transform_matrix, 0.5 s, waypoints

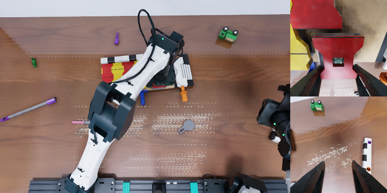R 248 -337 205, 67 -23 -70, -33 -95 0, 44. L 381 -3 58, -4 3 -100, 11 -99 -3, 52. Camera 54 30 794, 35 2 -93, 0 -100 -2
right matrix: 0.664 -0.326 0.673 0.248 -0.226 -0.946 -0.234 -0.337 0.712 0.003 -0.702 0.205; gripper: 0.044
left matrix: 0.994 0.106 -0.036 0.381 0.107 -0.994 0.028 -0.003 -0.033 -0.031 -0.999 0.058; gripper: 0.052

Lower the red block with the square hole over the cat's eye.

right matrix: 0.663 -0.325 0.674 0.248 -0.226 -0.946 -0.234 -0.337 0.713 0.003 -0.701 0.205
left matrix: 0.994 0.106 -0.003 0.384 0.106 -0.994 0.009 -0.004 -0.002 -0.009 -1.000 0.046; gripper: 0.011
